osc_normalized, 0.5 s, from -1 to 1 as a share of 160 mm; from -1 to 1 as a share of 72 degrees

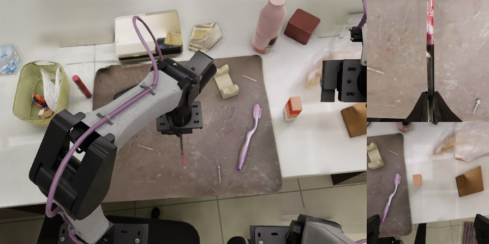R 276 -275 310, 46 -1 -89, -1 -100 1, 90. L 260 46 85, -5 3 -100, 8 -100 -3, 4. Camera -3 -5 861, 34 5 -94, 2 -100 -5

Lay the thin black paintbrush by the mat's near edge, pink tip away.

[0.000, 0.000, 0.000, 0.000, 0.000, 0.000, -1.00, -0.149, 0.028, -0.364, -0.005, -0.005, -0.022, 1.00]
